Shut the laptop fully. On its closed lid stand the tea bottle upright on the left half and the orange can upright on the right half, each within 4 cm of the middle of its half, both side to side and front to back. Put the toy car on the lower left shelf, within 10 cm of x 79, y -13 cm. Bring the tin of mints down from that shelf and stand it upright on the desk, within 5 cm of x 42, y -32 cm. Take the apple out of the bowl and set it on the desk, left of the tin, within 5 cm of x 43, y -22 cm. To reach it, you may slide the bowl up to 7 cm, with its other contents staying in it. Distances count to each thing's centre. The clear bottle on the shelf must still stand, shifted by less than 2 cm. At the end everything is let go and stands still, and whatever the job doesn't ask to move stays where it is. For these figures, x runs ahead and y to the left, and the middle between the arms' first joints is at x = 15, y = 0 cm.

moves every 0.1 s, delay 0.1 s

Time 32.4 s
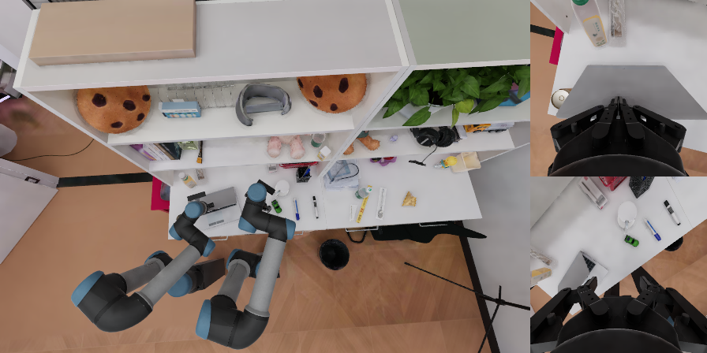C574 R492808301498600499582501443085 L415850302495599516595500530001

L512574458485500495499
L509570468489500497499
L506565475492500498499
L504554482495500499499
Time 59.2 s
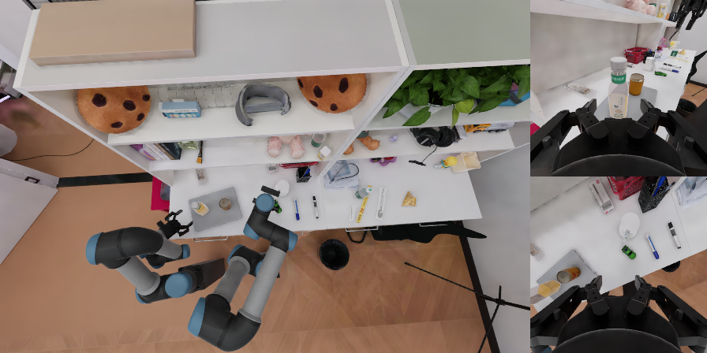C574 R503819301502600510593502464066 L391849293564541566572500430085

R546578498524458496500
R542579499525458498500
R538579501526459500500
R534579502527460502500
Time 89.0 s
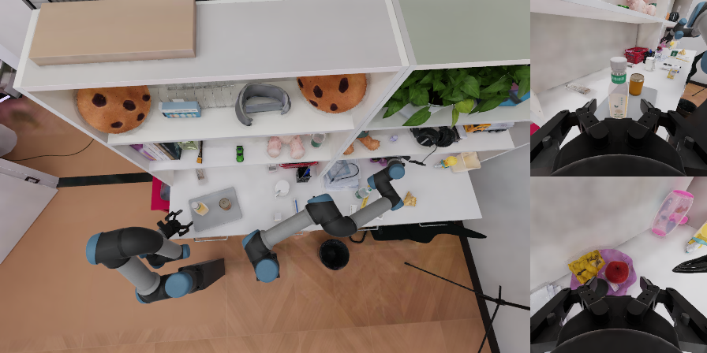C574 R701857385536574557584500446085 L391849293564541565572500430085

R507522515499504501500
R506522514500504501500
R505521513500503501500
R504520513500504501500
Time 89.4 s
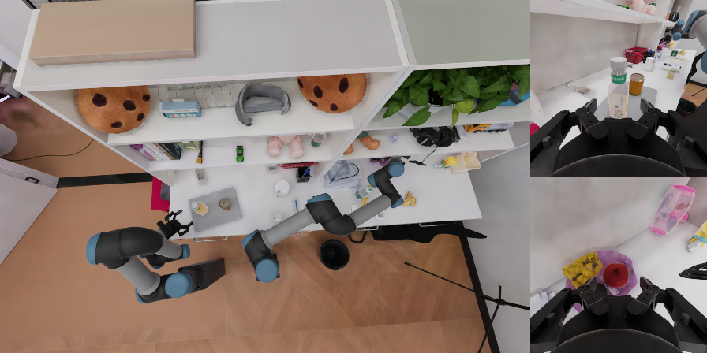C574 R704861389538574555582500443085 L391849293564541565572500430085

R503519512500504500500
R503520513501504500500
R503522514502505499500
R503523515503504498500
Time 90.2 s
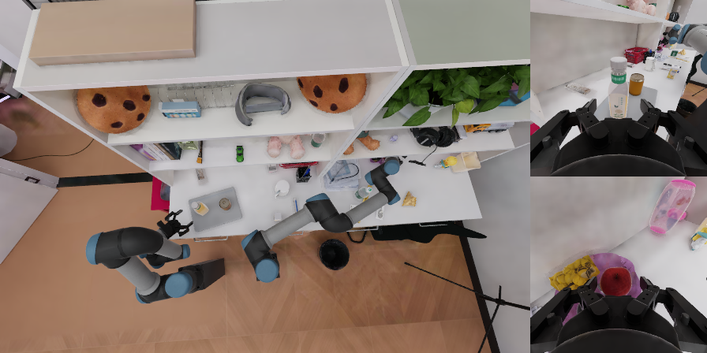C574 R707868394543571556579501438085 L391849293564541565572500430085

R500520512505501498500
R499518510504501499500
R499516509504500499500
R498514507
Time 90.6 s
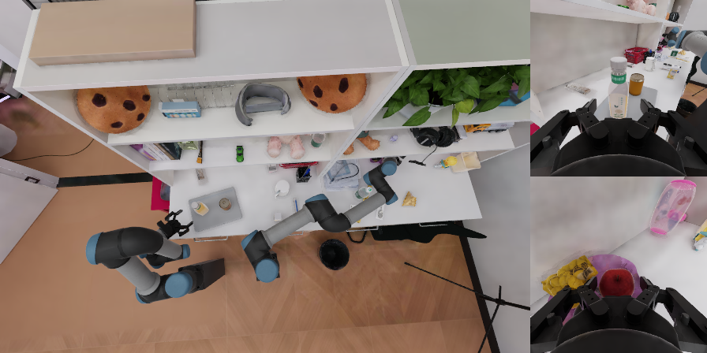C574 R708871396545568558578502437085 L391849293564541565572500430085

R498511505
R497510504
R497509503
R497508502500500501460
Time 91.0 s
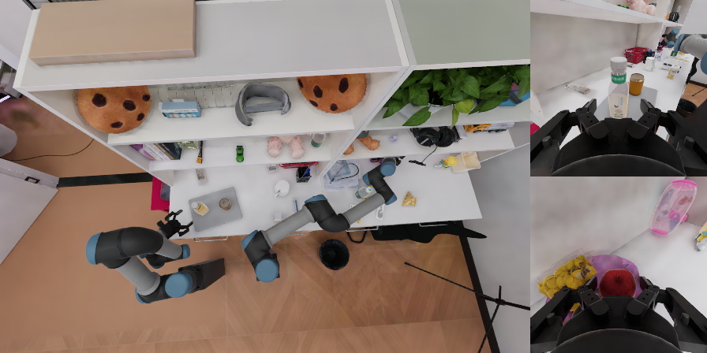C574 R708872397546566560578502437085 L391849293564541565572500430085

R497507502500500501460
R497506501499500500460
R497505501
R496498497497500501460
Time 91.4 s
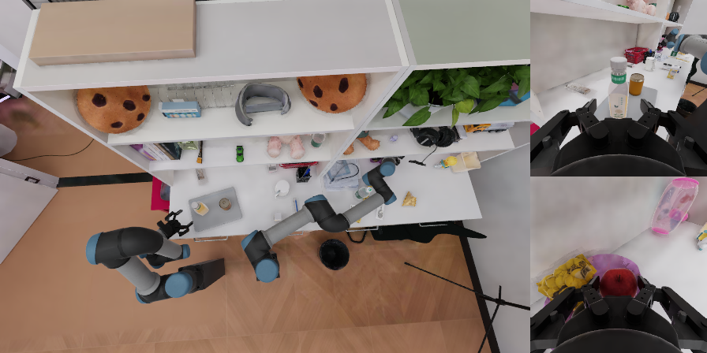C574 R708873397546566560578502437074 L391849293564541565572500430085

R496493494495500503460
R494486490493499504460
R494480487492498505460
R493474483492496505490
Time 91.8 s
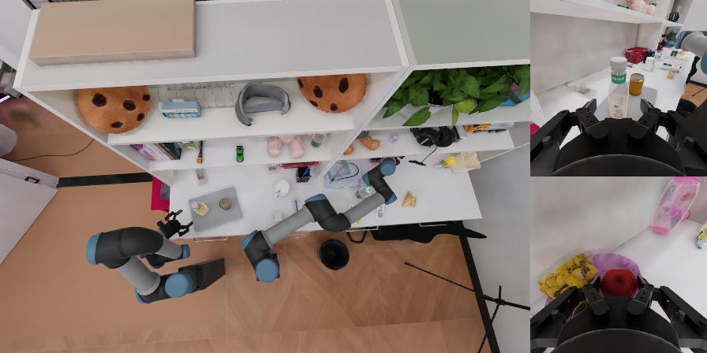C574 R707872397544569558578502437072 L391849293564541565572500430085

R492470480492494504490
R492469479494494503490
R491470479496494502490
R490469478498494501490
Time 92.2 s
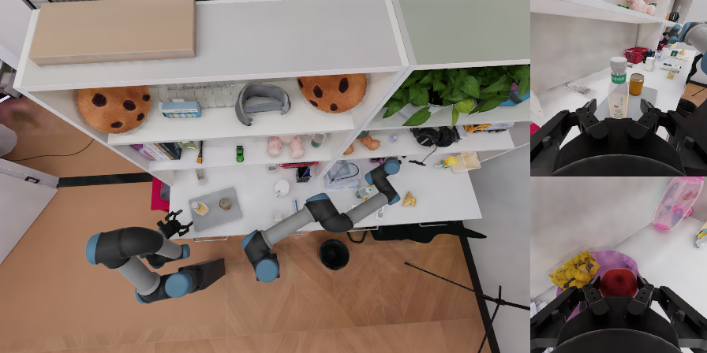C574 R705868393540574555580502440072 L391849293564541565572500430085

R488468477499494500490
R488469478500494499490
R489469478500495498490
R492475483500496498490
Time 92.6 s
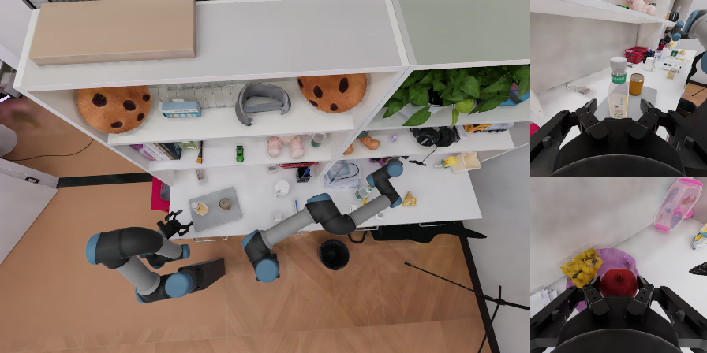C574 R702862388535575556583502445072 L391849293564541565572500430085

R495481488
R498485492
R500489495
R501490497
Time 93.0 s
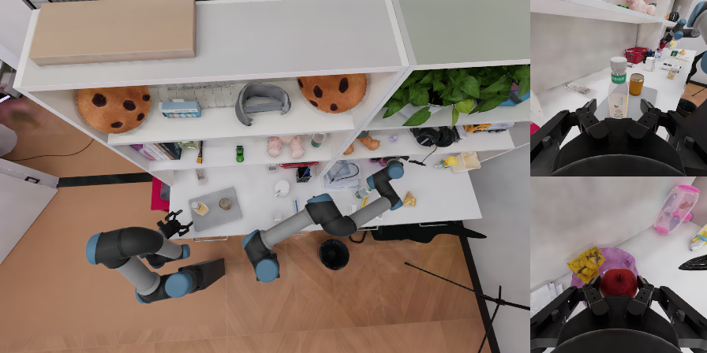C574 R700859385535575556585501447072 L391849293564541565572500430085

R502492497
R502494498
R501497499
hold
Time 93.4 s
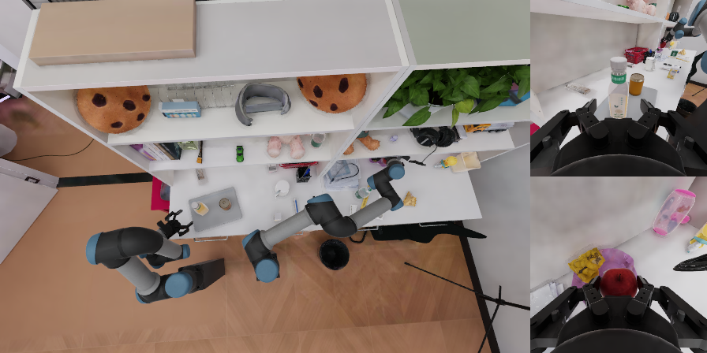C574 R700857385535575557585500447072 L391849293564541565572500430085

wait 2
R500502501
R500502501
R500502501
R500502501
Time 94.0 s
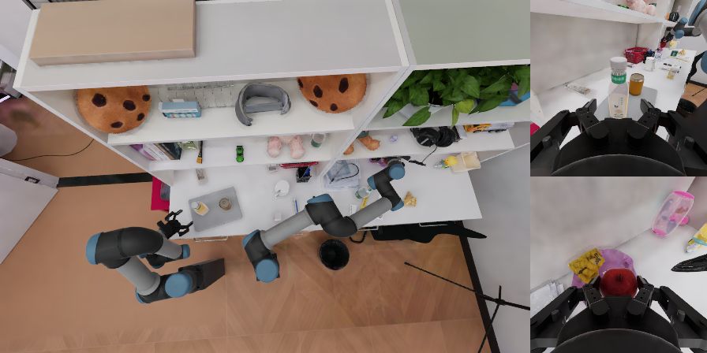C574 R700856384535574557585500447072 L391849293564541565572500430085

R500503501
R500503501
R499503500
R499502500
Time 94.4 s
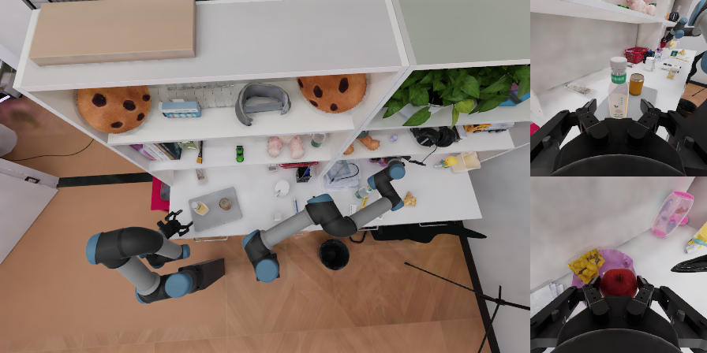C574 R700856384535574557585500447072 L391849293564541565572500430085

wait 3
R494502491499498501490
R489502483497496502490
R478500467495493503490
R470497454493490503490
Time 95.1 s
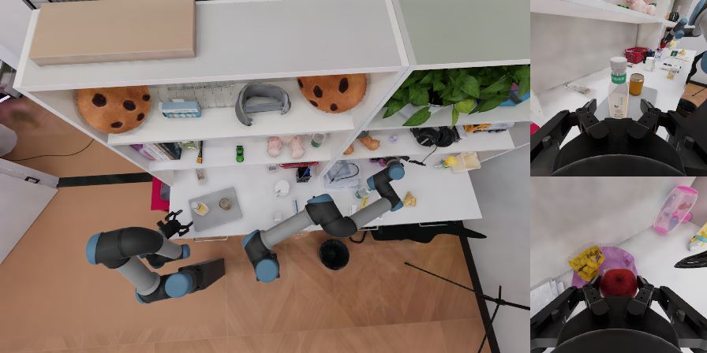C574 R699858383533576556586501448072 L391849293564541565572500430085

R461493446492490504490
R454489441492491504490
R444483441492494504490
R436478442493498503490
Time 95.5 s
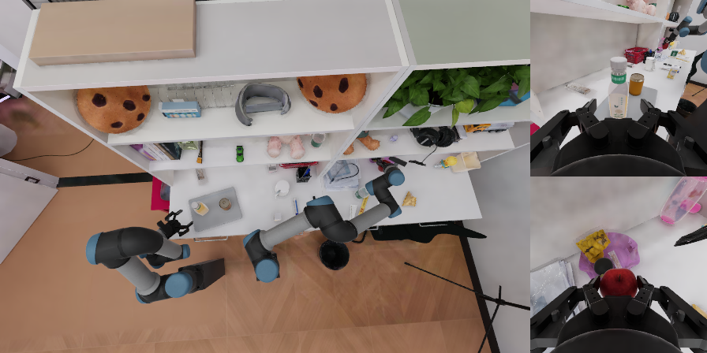C574 R690858372526580553589501455072 L391849293564541565572500430085

R425468450495505502490
R417460456496511501490
R410455465498518500490
R405452471499524500490
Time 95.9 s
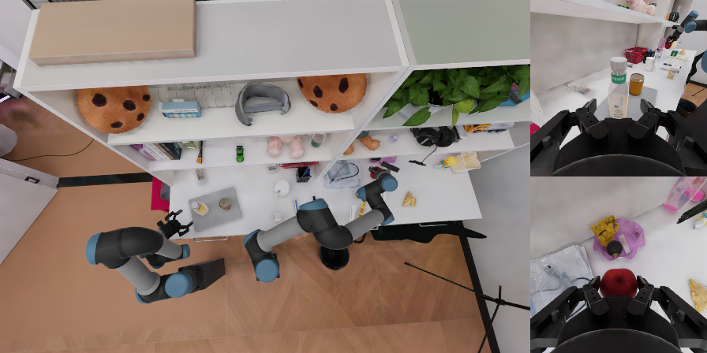C574 R675854361524584549589501454072 L391849293564541565572500430085

R401457473500528499490
R398462473501530499490
R396469470501531499490
R395475468501532499490
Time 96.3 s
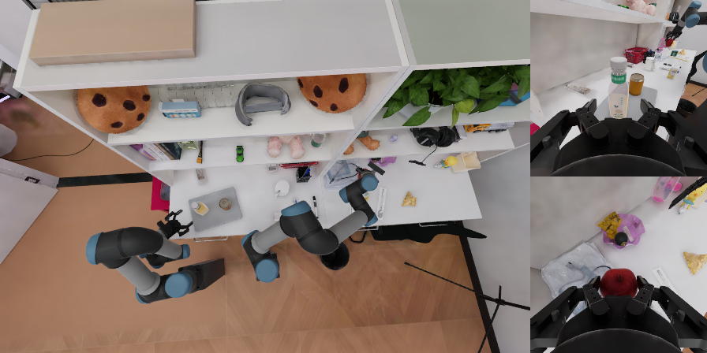C574 R649843353535584541576500435072 L391849293564541565572500430085

R395480465500533499490
R395484464500533499490
R395488462500533500490
R395491461500533500490
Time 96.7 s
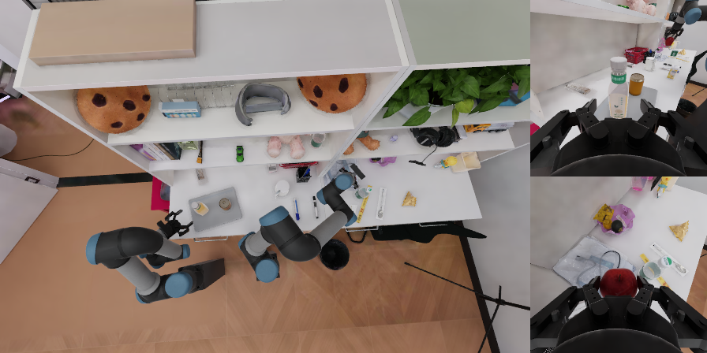C574 R627839347543585531559500419072 L391849293564541565572500430085

R395493460500533500490
R395495459500533500490
R395497459500533500490
R396499458500533500490
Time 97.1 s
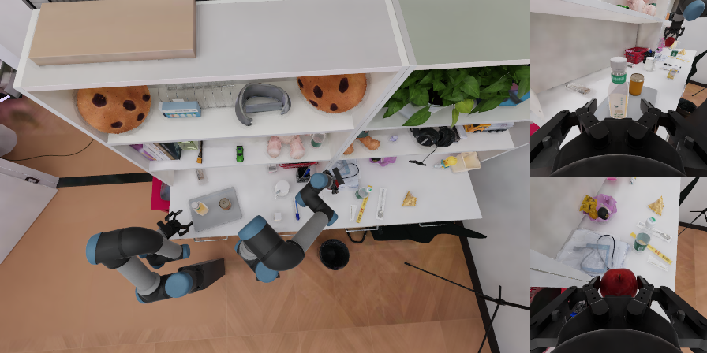C574 R601838338549585518534500406072 L391849293564541565572500430085

R396500457500532500490
R396501457500532500490
R396503457500532500490
R396504456500531500490
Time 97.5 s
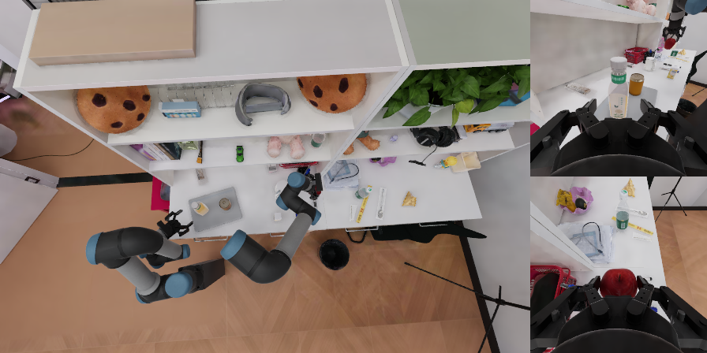C574 R573839327552586502504500400072 L391849293564541565572500430085

R397507456500531499490
R397508455500530498490
R398512454500529497490
R399514453499528495490
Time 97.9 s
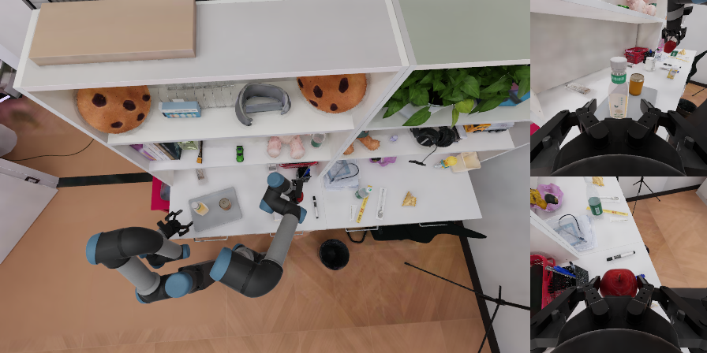C574 R547841317550586488478499402072 L391849293564541565572500430085

R401519452498526494490
R402522451497524492490
R406529450496521490490
R409535449494518487490
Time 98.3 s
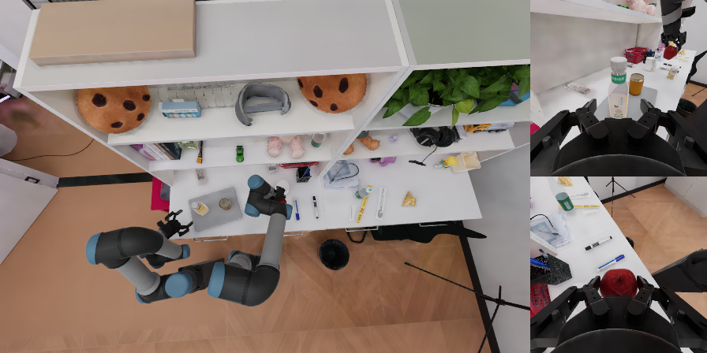C574 R523845306549583475457499410072 L391849293564541565572500430085

R420543450492512485490
R430549452490507483490
R447549460491503484490
R461547467492500486490
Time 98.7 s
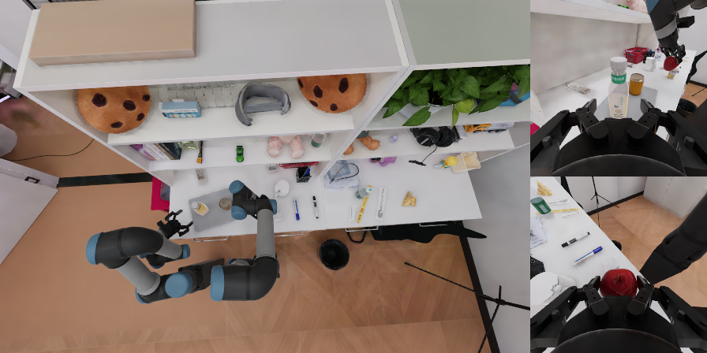C574 R503855295555576464446499416072 L391849293564541565572500430085

R475541477494499489490
R485536485496498492490
R492531491497499495490
R496527495498499497490
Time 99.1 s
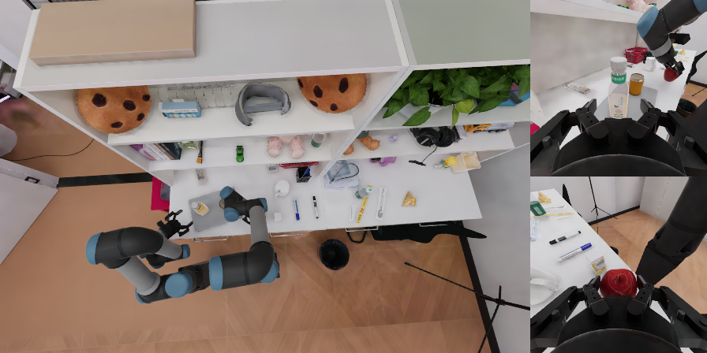C574 R495866289562568461446500416072 L391849293564541565572500430085

R498520497
R499513498
R499507499
R500503500
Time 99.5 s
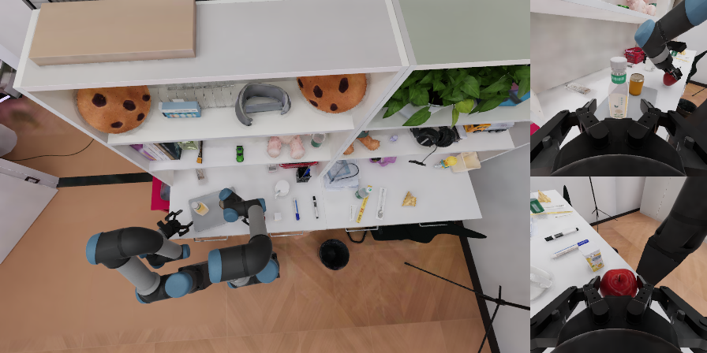C574 R494871288563566460447500415072 L391849293564541565572500430085

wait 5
R500500500
R500501500
R500502500
R500502500
R500503500
R500503500
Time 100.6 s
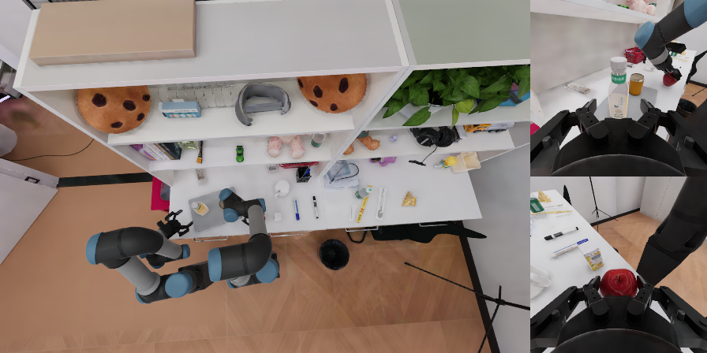C574 R494872288564566460447500415072 L391849293564541565572500430085

R500503500
R500500500
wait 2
R499498500
R499497500
R498497500
R498497501
R498497501
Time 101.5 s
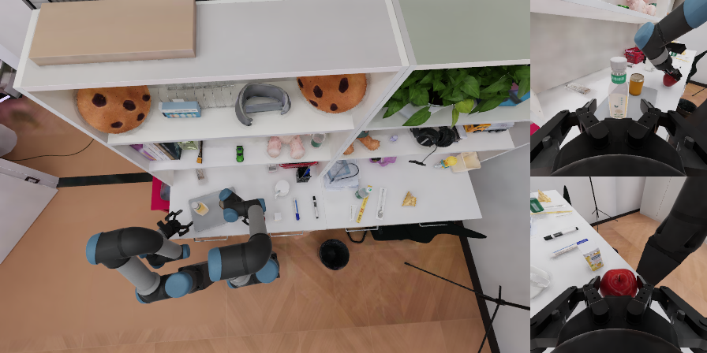C574 R494872287564566460447499415072 L391849293564541565572500430085

R499498502
R499498502501500500514
R498498502501500500513
R498498502501500500513
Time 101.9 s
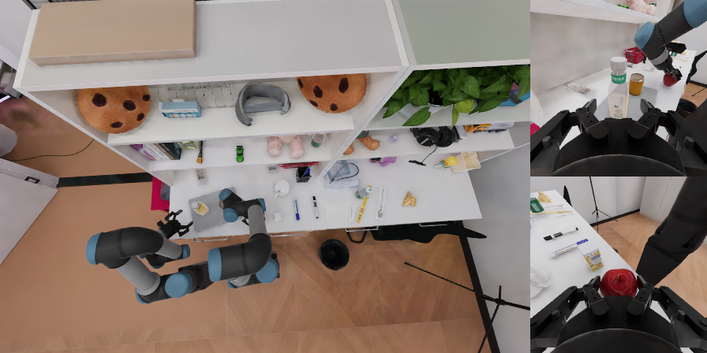C574 R494872287564565460447499415072 L391849293564541565572500430085

R499498502501500500513
R494493504500500500513
R490487506
R480475512
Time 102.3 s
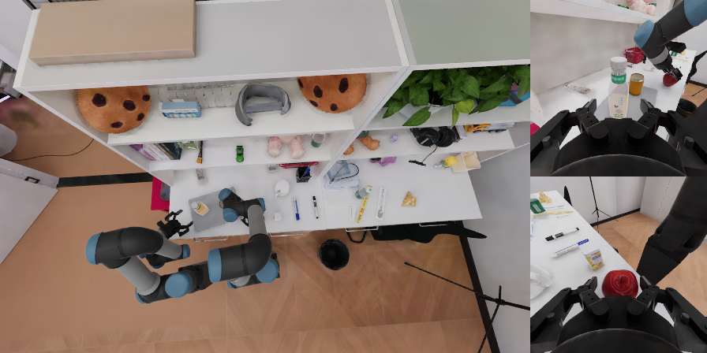C574 R493871288564566460447500415085 L391849293564541565572500430085

R471465518
R467460520
R465458521
R470464517
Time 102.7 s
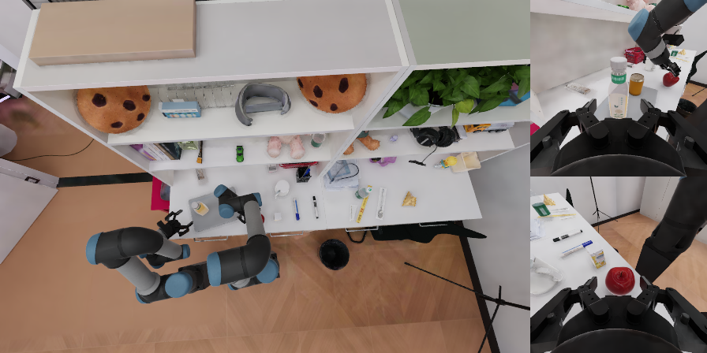C574 R489865291564566460447500415085 L391849293564541565572500430085

R476470514
R484480509
R490488505
R495494502
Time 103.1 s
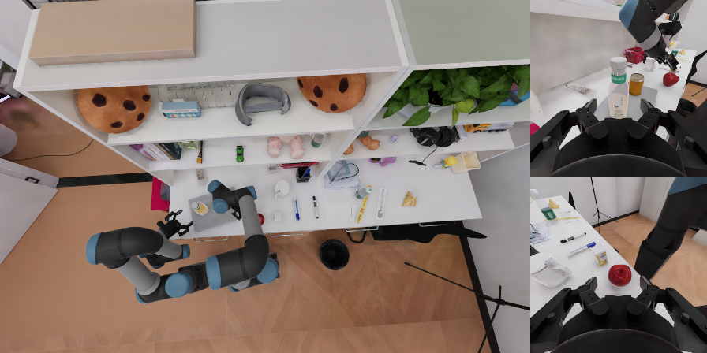C574 R482856296564566460447500415085 L391849293564541565572500430085

R498498501
hold
hold
R501502499
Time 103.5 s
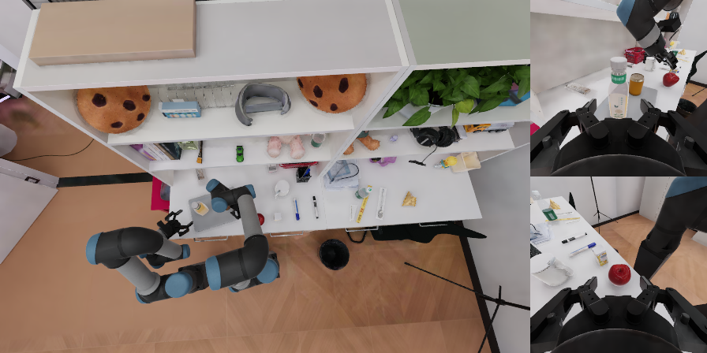C574 R480854296564566460447500415085 L391849293564541565572500430085

R501502499
R501502499
R501502499
R501502499
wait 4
